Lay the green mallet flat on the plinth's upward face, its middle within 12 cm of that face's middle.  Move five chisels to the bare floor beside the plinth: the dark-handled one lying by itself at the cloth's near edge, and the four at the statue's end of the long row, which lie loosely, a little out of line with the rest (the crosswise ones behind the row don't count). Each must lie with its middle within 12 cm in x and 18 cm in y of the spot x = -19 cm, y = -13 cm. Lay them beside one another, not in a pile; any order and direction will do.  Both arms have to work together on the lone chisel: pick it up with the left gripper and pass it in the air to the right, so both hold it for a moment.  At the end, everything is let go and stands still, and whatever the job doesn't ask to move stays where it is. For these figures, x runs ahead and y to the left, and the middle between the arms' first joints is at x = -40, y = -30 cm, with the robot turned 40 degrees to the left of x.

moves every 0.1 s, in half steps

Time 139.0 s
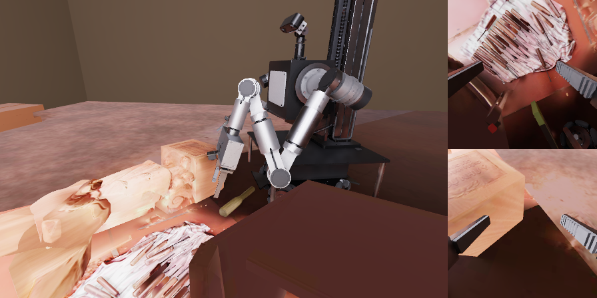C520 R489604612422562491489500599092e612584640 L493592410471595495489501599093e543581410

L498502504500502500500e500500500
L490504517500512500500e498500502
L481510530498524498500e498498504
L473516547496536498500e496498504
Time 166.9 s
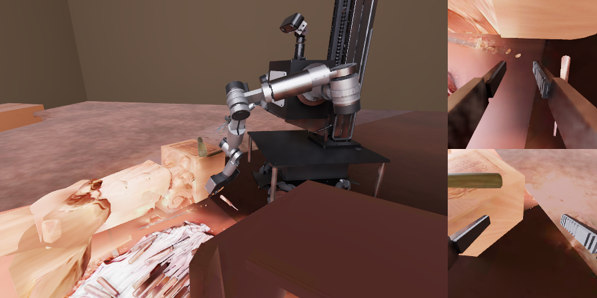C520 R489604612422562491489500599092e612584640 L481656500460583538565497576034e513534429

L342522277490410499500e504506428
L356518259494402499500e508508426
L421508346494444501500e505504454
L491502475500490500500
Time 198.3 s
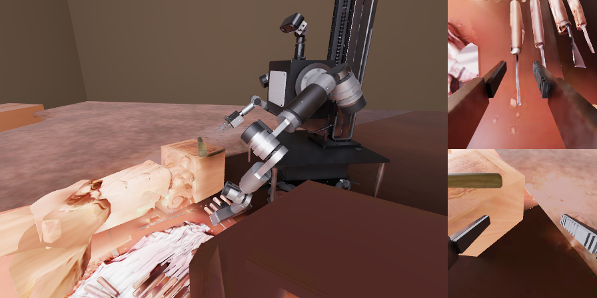C520 R489604612422562491489500599092e612584640 L496670475469573561585492552034e532554389

L509428477
L509428477
L509428477
L508428479
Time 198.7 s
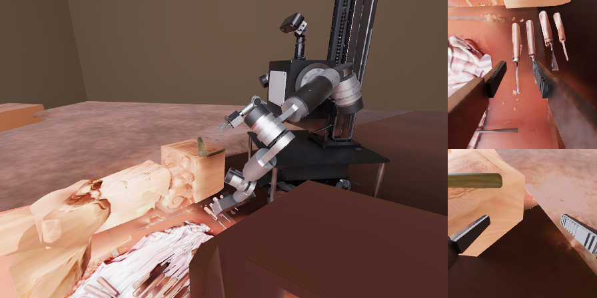C520 R489604612422562491489500599092e612584640 L499653470469573561585493552034e533541380

L504458486
L499488494
hold
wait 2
L498504498498496498500e495500506
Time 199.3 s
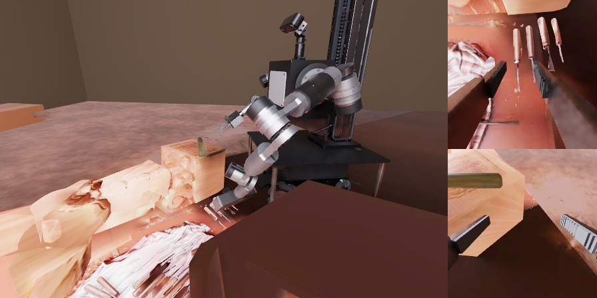C520 R489604612422562491489500599092e612584640 L499650469469574560585493553034e533537378

L491514493493484491500e489500513
L481524486490470483500e481500522
L479530475486456478500e477502530
L477530467482448478500e472500537
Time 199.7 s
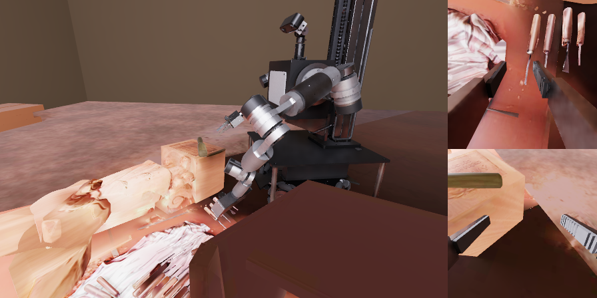C520 R489604612422562491489500599092e612584640 L495656464465583544566488574034e529537383

L480524464482446482500e471498541
L483516458483446486500e473498539
L486508460485452490500e478498536
L489502469487462494500e483498528
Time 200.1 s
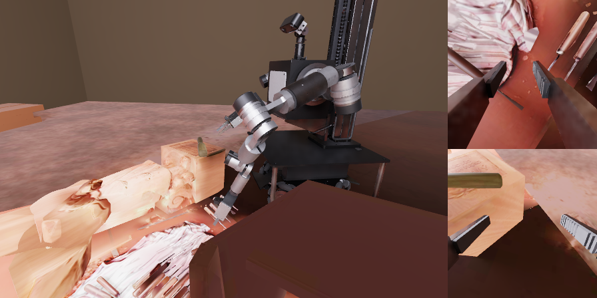C520 R489604612422562491489500599092e612584640 L492658456461589523536492593034e524537390

L496498481492476497500e490500519
L499498494498492500500e495500506
hold
hold
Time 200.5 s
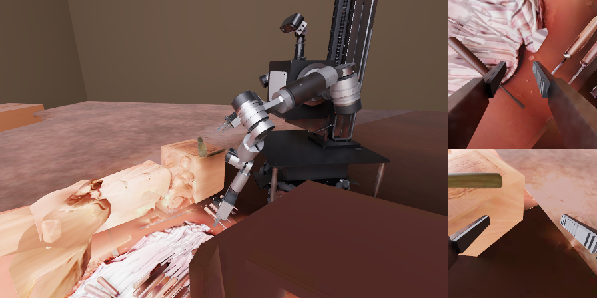C520 R489604612422562491489500599092e612584640 L492658454461591516526495596034e523537392

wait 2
L496504496498494500500e500504504
L488514485496482502500e496516514
L479522472492466503500e495530524
L474526461489452505500e496540534
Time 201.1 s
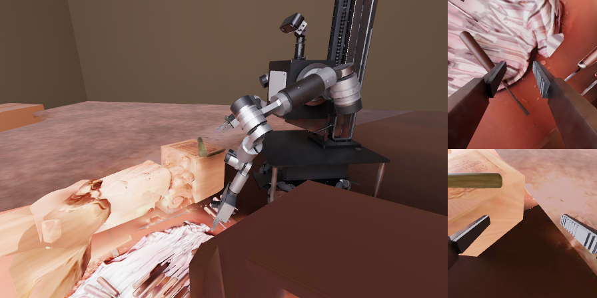C520 R489604612422562491489500599092e612584640 L489661451458590507513498599034e523540395

L477526455489442507500e498548540
L483522454489440511500e501552544
L493516455490442513500e503550545
L502510462490448513500e506544539
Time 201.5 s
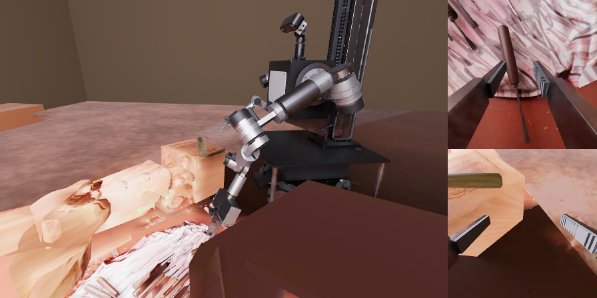C520 R489604612422562491489500599092e612584640 L485665440454587481469505595034e523550403

L507504471493458511500e506536533
L508502485497476508500e504520521
L503502494498492504500e501508508
hold
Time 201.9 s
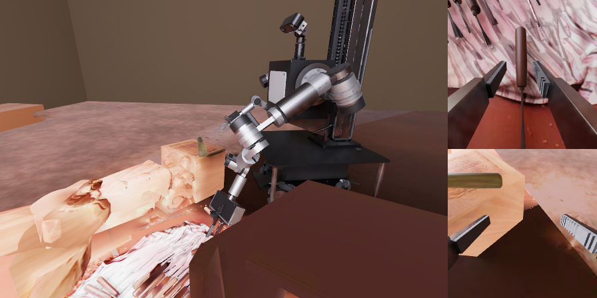C520 R489604612422562491489500599092e612584640 L486666436454583468450506586034e523555408

hold
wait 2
L500516500498498502500e503512510
L500548500496496504500e508534533
L502554502496498504500e512536538
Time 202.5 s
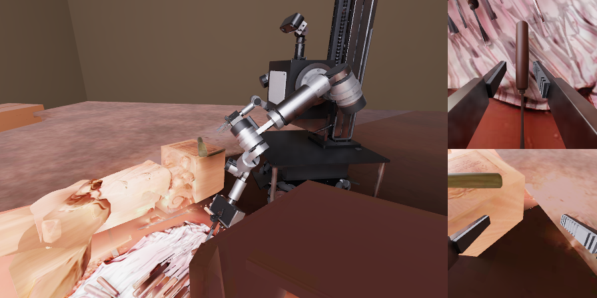C520 R489604612422562491489500599092e612584640 L486671436453581465448507585034e524559412

L504528504e506518519
L502506502
hold
hold
hold
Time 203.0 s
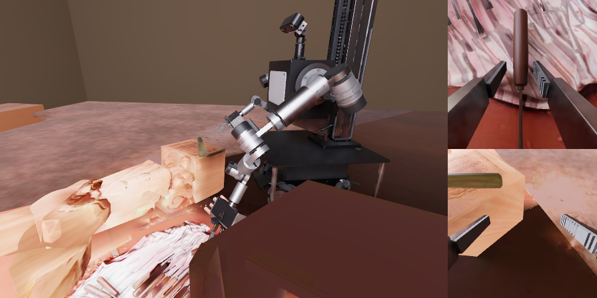C520 R489604612422562491489500599092e612584640 L486674436453581465449507585034e525561414

R500500500500500500460 L500500500500500500467
R500500500500500500460 L500500500500500500467
R500500500500500500468 L500500500500500500477
R500500500500500500481 L500500500500500500482
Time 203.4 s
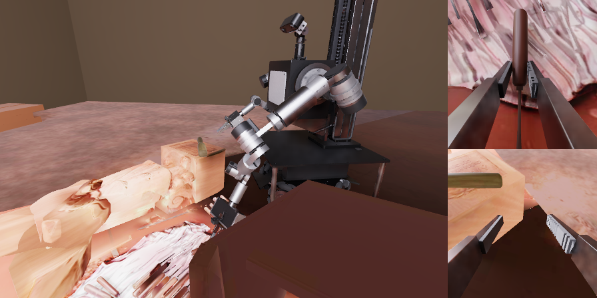C520 R489604612422562491489500599056e612584640 L486674436453581465449507585019e525561414

R500500500500500500492 L500500500500500500482
L500500500500500500482
hold
hold
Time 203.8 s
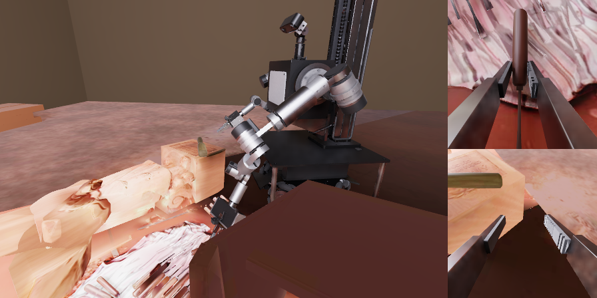C520 R489604612422562491489500599051e612584640 L486674436453581465449507585019e525561414

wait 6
L507470509
L512440517
L510428519
L510428517
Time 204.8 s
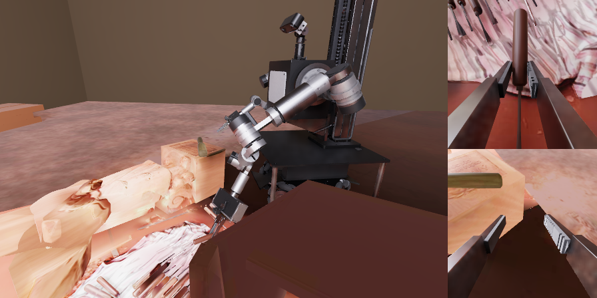C520 R489604612422562491489500599050e612584640 L488662440453581465449507586019e522555413

L505458509
L500488502
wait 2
L500500502e500500498
L501498510500504498490e500500500
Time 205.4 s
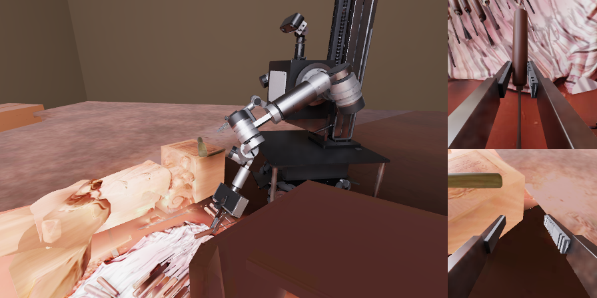C520 R489604612422562491489500599050e612584640 L489658441453581465449507586019e521553412

L504494521500510496490e498498500
L507490531499516492490e498496500
L507486541497522490490e498496502
L507482549499526490490e498496502
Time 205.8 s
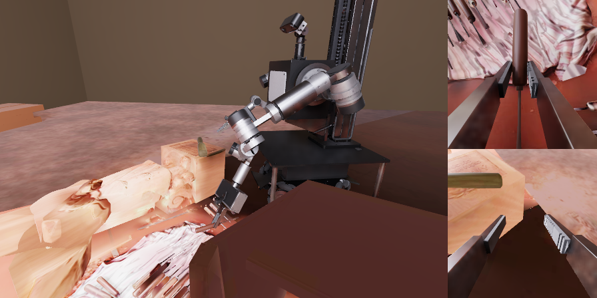C520 R489604612422562491489500599050e612584640 L490656448453583471461510592019e521552413

L508476555499530490490e498496502
L509472563497534488490e498494504
L510468570497538488490e497494506
L512464572499540490490e496494504
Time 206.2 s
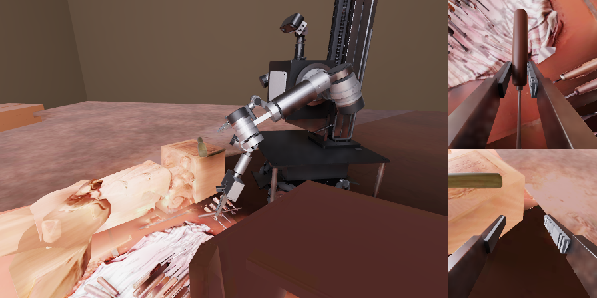C520 R489604612422562491489500599050e612584640 L492650462454587482488514598019e520551413

L512460574499544490490e496494504
L512456574497546492490e495494506
L512450576499548494490e495494508
L514446576498550496490e495492506
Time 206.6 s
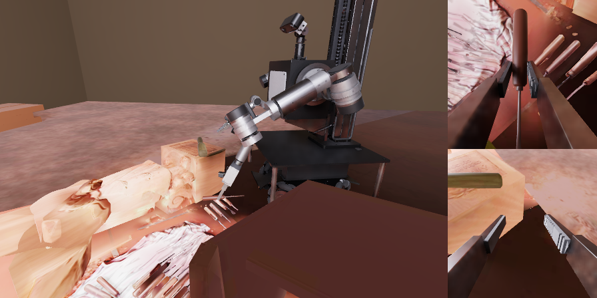C520 R489604612422562491489500599050e612584640 L494642476456589494520516597019e519550414

L514444574498550500490e495492508
L514442570498550502490e495492508
L515440566498548502490e495494506
L513440562498548504490e497494506
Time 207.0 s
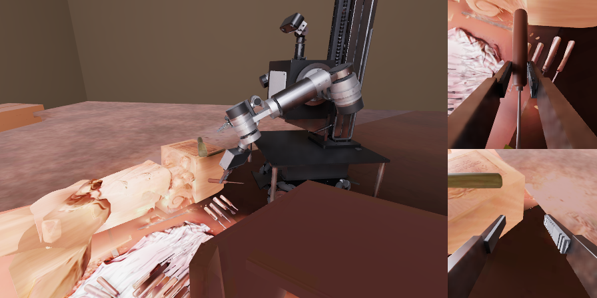C520 R489604612422562491489500599050e612584640 L498628492456589511558519580019e518548416

L512442558499546508490e496492504
L512444552499542508490e496492504
L513446546497540508490e497494506
L513450542497536510490e497496506
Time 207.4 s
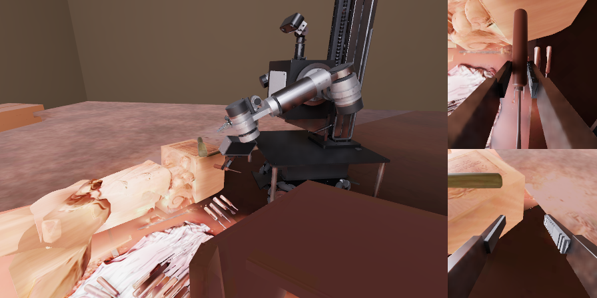C520 R489604612422562491489500599050e612584640 L500618502456587522577523560019e518547416

L512456536499532510490e498496504
L509462529499528508490e498494500
L508468523499522506490e498496502
L504478515499514506490e500498500
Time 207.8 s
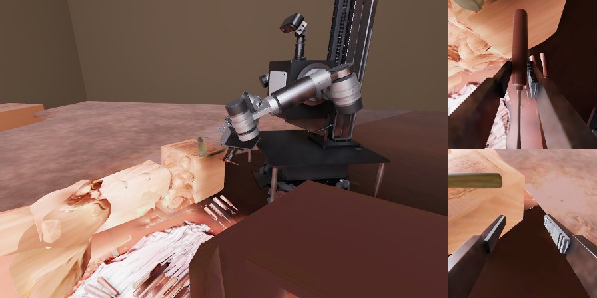C520 R489604612422562491489500599050e612584640 L503609508457585530586529542019e517546417

L503488508500508504490e500498500
L502494504e500498500
hold
hold
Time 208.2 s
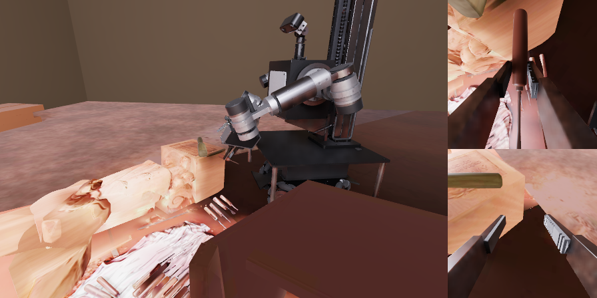C520 R489604612422562491489500599050e612584640 L503608509456584531587530540019e517546417

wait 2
R499502494e496504498
R495506473498492498500e485512494
R488512444496484496500e467524488
R483514416494476495500e450534480
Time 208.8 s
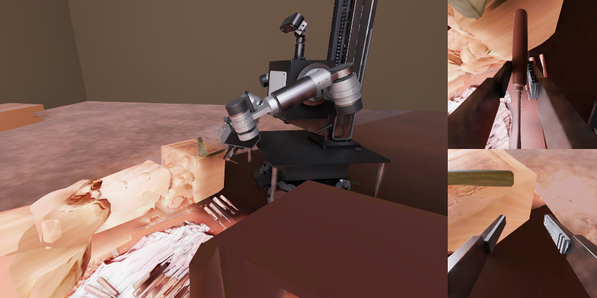C520 R488606604424563484481502598050e606587638 L503608509456584531587530540019e517546417

R482512389494468495500e436540475
R483508367496460498500e419542471
R485502349498452500500e405542467
R492492338502444500500e387538463
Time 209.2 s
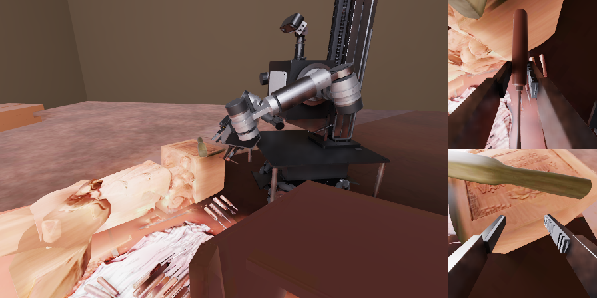C520 R485608575435564460451504587050e589595632 L503608509456584531587530540019e517546417

R502484333508436505500e374530460
R514478337511432509500e370520459
R525476348517430512500e364506457
R531478367525428515500e360494456
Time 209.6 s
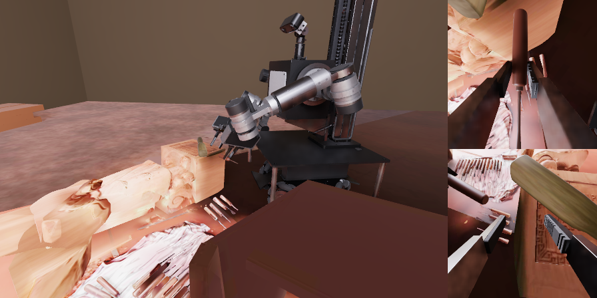C520 R488605545454566441418494558050e565599624 L503608509456584531587530540019e517546417

R536482391530428519500e362480458
R535488417532430522500e371468464
R531494441534436520500e381460465
R522498464536444520500e391452466
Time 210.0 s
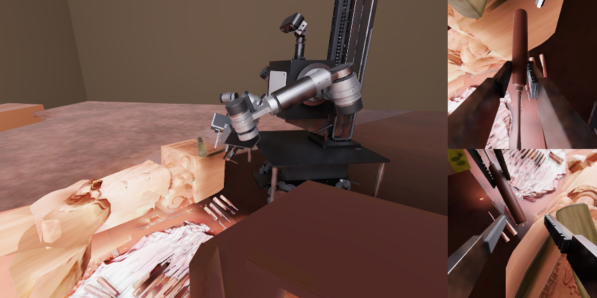C520 R496603527476576440404474506050e538594616 L503608509456584531587530540019e517546417

R514500483536450520500e407450471
R506502497532458518500e422452477
R500502504526468515500e440458481
R497502506521476512500e457468487
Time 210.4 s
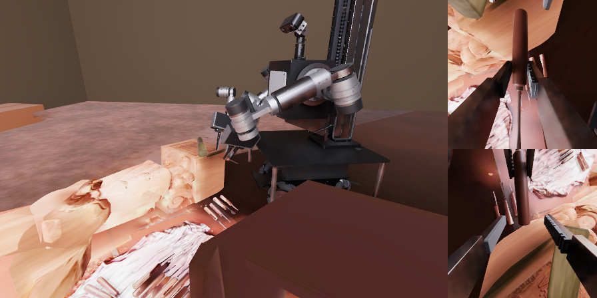C520 R497604525482586452411465470050e521584612 L503608509456584531587530540019e517546417

R497500506513486508500e475480491
R498498502506496503500e491492495
hold
hold
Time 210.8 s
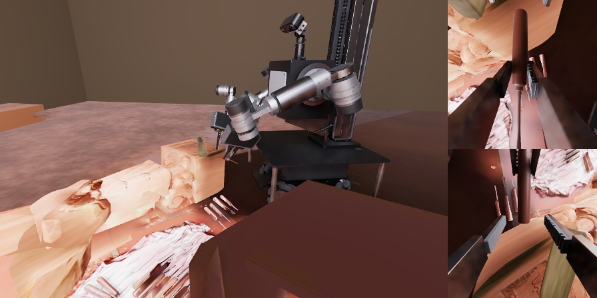C520 R497604526482588457415464462050e518581610 L503608509456584531587530540019e517545418

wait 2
L501484508
L502468516
L504462523
L506462523e499506530
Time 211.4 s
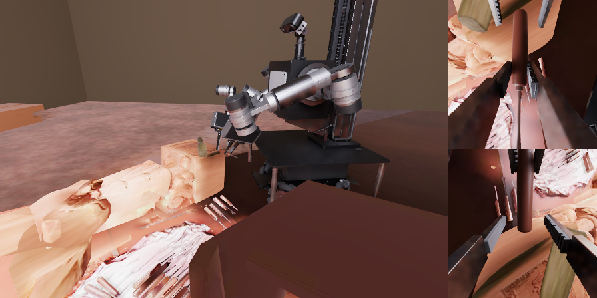C520 R497604526482588457415464462050e518581610 L503601512456584531587530539019e516543421

L503478512e502514518
L502496504
hold
hold
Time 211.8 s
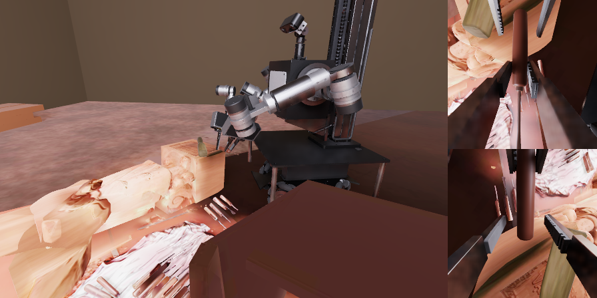C520 R497604526482588457415464462050e518581610 L504600514456584532587530540019e516545423

R500500500500500500460
R500500500500500500460
R500500500500500500460
R500500500500500500473
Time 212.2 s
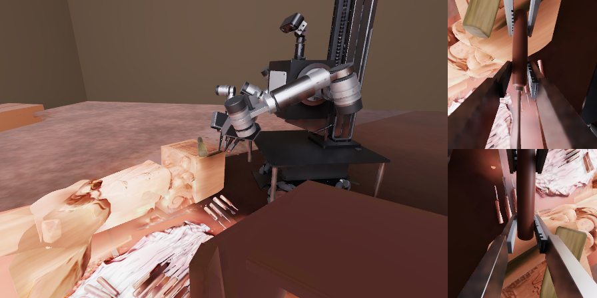C520 R497604526482588457415464462020e518581610 L504600514456584532587530540019e516545423

R500502500500500500480
R500500500500500500480
R500500500500500500480
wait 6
L502500500500500500532
L500500500500500500532
L500500500500500500526
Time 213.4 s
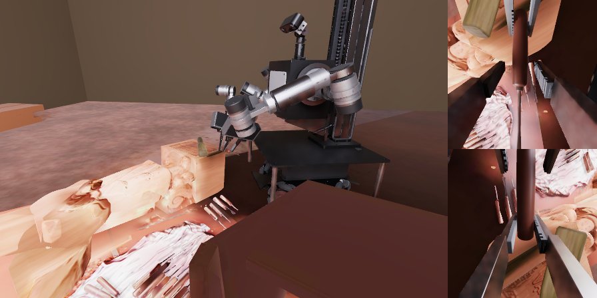C520 R497604526482588457415464462020e518581610 L504600514456584532587530540043e516545423

L500500500500500500513
hold
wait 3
L508482485
L515462470
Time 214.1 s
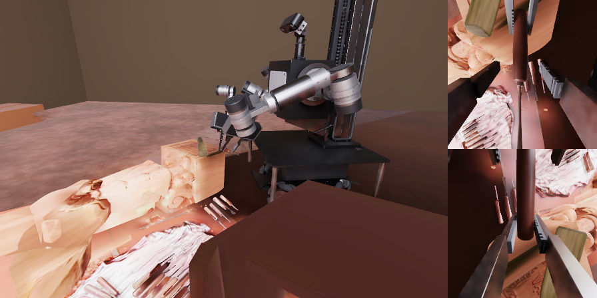C520 R497604526482588457415464462020e518581610 L505598513456584532587530539050e516544423

L516456464
L516456464e504506482
L508474479e507516491
L503496494
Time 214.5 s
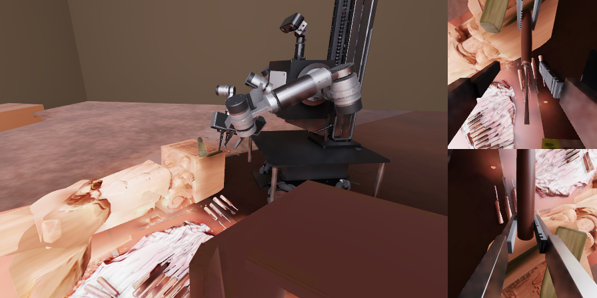C520 R497604526482588457415464462020e518581610 L508590506456584532587531539050e516543420

hold
hold
R504514496500498496490e502502502
R516552484507494491490e506506501
R531602473514490483490e508508497
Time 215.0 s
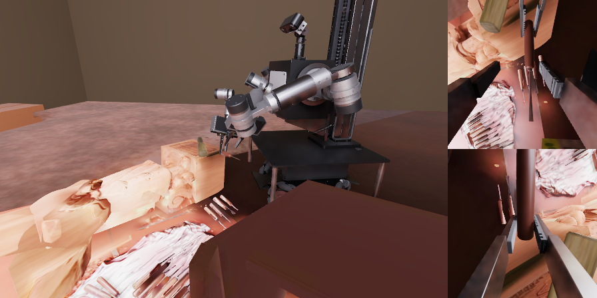C520 R499612523488591460414470458020e519582610 L508590506456584531587530539050e516543420

R543642475518488480490e512510497
R546670489522488480490e514512500
R543678509524492483490e512512497
R537666528524496487490e512510499
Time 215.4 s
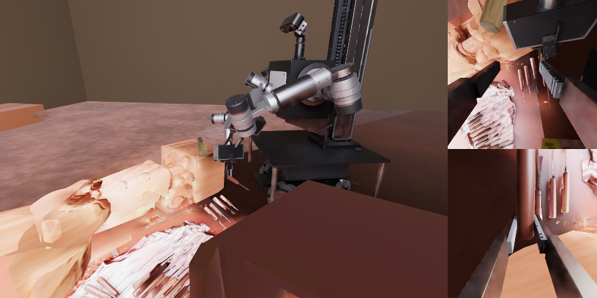C520 R508647523503597475415489449020e521584609 L508590506456584531587530539050e516543420

R526634535519496490490e508508499
R513582526511498495490e504504498
R505530509e502502500
R502506502
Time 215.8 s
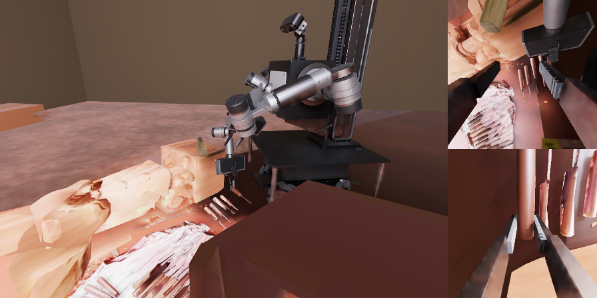C520 R511662527506598482415496447020e523585609 L508590506456584531587530539050e516543420

hold
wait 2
R498526498e507504495
R500574498e519514488
R502584502e523516489
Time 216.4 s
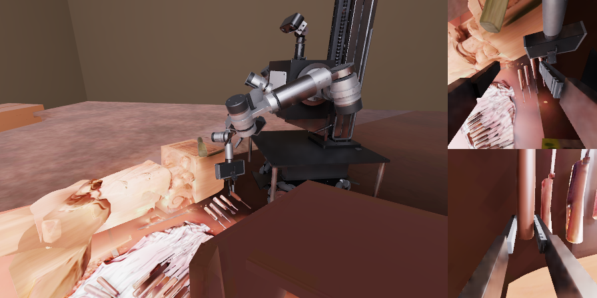C520 R511671527506598481415496448020e524586609 L508590506456584531587530539050e516543420

R504542502e513508491
R502508500
hold
hold
hold
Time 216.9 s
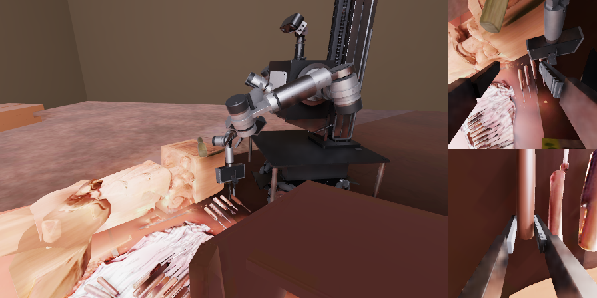C520 R511674527507598482415496448020e526588608 L508590506456584531587530539050e516543420

R498500500500500500515
R500500500500500500515
R500500500500500500511
hold
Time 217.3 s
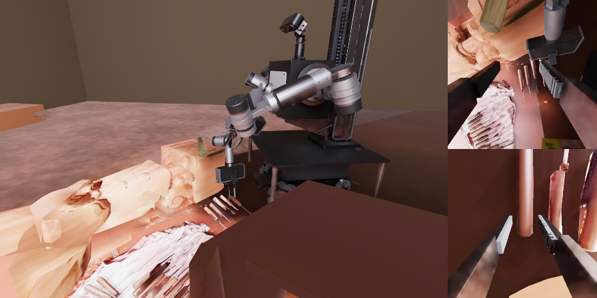C520 R511674527507598482415496448034e526587608 L508590506456584531587530539050e516543420

hold
hold
R496470498
R494440495
R491430495
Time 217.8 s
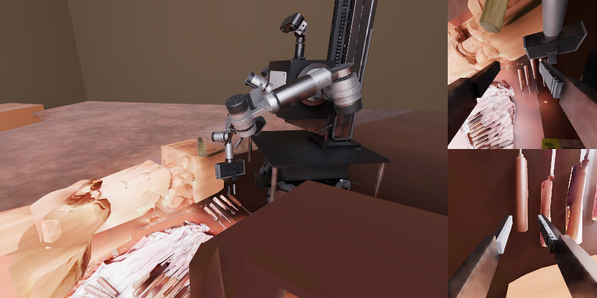C520 R511666526506598481415496448034e524586608 L508590506456584531587530539050e516543420

R490430497e507504489
R491428495e514508481
R496432496
R496460498
